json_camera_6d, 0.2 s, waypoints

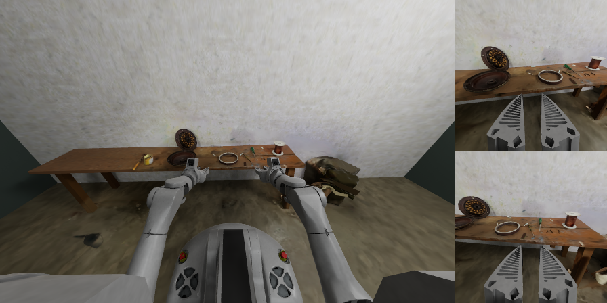R 201 105 787, -11 -9 99, 99 -7 11, 45. L -150 108 786, 11 -9 99, 99 6 -10, 46. Base. Camera 594, -1 -86 -51
{"right": {"position": [0.201, 0.105, 0.787], "rotation": [-0.059, -0.993, -0.100, 0.992, -0.070, 0.106], "gripper": 0.045}, "left": {"position": [-0.150, 0.108, 0.786], "rotation": [0.045, -0.994, -0.096, 0.993, 0.055, -0.104], "gripper": 0.046}, "base": [0.000, 0.000, 0.000]}

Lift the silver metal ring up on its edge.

{"right": {"position": [0.201, 0.105, 0.787], "rotation": [-0.059, -0.993, -0.100, 0.992, -0.070, 0.105], "gripper": 0.045}, "left": {"position": [-0.150, 0.108, 0.786], "rotation": [0.045, -0.994, -0.096, 0.993, 0.055, -0.105], "gripper": 0.046}, "base": [0.010, 0.000, 0.000]}
